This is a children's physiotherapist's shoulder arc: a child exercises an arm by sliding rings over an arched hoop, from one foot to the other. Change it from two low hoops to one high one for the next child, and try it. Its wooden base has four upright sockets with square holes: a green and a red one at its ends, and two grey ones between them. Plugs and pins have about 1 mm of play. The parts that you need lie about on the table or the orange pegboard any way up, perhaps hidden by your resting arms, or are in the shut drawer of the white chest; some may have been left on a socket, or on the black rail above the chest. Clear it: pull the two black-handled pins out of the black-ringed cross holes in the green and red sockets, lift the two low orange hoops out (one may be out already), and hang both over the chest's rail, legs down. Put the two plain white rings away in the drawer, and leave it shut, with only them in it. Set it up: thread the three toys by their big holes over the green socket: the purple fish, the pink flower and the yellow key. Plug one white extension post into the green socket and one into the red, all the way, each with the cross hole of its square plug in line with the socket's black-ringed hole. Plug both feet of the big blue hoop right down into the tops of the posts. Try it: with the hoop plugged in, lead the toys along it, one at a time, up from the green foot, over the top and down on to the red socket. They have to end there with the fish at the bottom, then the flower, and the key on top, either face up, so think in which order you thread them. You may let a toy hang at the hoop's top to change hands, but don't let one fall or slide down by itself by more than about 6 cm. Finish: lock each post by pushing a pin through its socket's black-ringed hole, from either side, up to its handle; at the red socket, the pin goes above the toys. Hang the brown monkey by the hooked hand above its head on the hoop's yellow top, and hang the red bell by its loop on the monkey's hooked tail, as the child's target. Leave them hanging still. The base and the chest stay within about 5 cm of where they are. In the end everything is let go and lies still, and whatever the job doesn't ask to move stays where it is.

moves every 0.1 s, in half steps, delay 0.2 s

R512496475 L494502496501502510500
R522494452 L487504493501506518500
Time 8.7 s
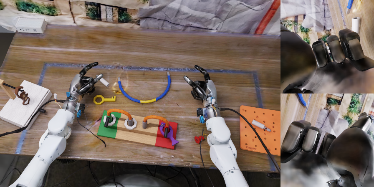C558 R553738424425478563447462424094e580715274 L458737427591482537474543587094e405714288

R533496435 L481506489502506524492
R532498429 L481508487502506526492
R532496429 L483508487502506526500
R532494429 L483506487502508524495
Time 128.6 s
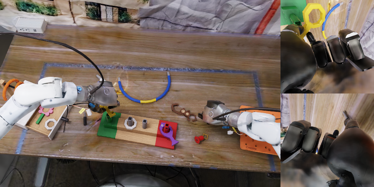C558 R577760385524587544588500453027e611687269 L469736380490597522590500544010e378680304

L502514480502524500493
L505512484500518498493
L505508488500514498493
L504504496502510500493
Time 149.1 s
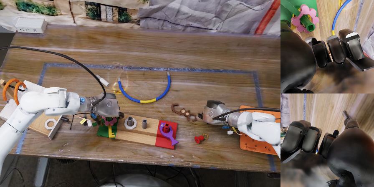C558 R577760385524587544588500453027e611687269 L471745377491598520591500542062e385693301

L544478500489492493500
L536504501492494495500
L538518503490492495500
L542522499487492493500
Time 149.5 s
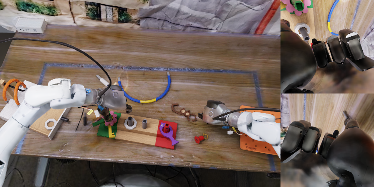C558 R577760385524587544588500453027e611687269 L479740378495599512587499549066e389694305

L532518499490492495500
L522518500492494497500
L516518499494498496500
L512516499496498498500
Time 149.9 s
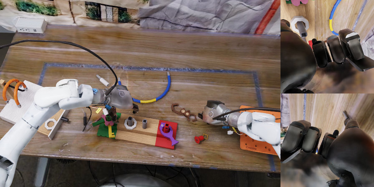C558 R577760385524587544588500453027e611687269 L485743378498600505584499554066e393697306

L510514499496498498500
L512512499
L510514499496498498500
L512514497
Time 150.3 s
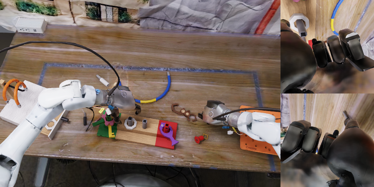C558 R577760385524587544588500453027e611687269 L487746378499600502584499555066e395698306

L508510497
L504506498
hold
hold
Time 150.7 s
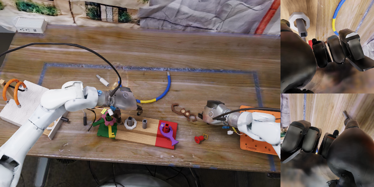C558 R577760385524587544588500453027e611687269 L488748378500600501583499555066e396699306

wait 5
L500506500
L500512500
L500516498
L500516496
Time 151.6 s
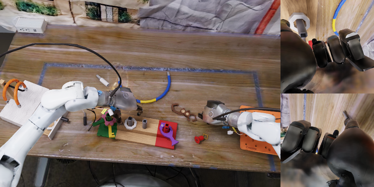C558 R577760385524587544588500453027e611687269 L489749378500600502583499555066e396699306

L500514496498500500500
L500514496
L500516498
L500518498
